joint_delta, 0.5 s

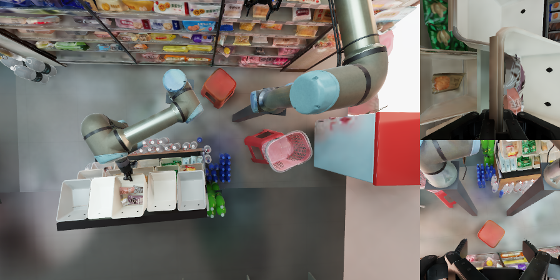R joints 106 -98 100 -78 -86 16, 304 -52 183, -27 0 -96, 0 100 0, 88. L joints 215 -15 99 -205 -43 40, -632 628 -318, -80 -13 -58, -57 -10 81, 7. Camera -249 152 940, -3 -6 -100, 10 -99 6

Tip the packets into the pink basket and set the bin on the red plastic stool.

R612399570501522596500 L370316722637548285493
